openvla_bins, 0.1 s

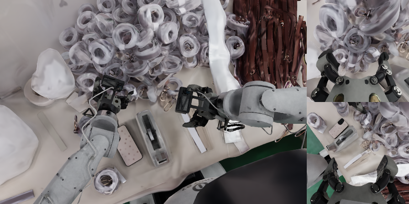R 107 16 786, -60 4 80, 21 -96 21, 119. L -141 -59 882, 7 -73 68, 93 29 22, 120. Camera 1002, 0 -21 -98

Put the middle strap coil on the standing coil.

128 128 128 128 128 128 254 127 120 135 132 131 128 255
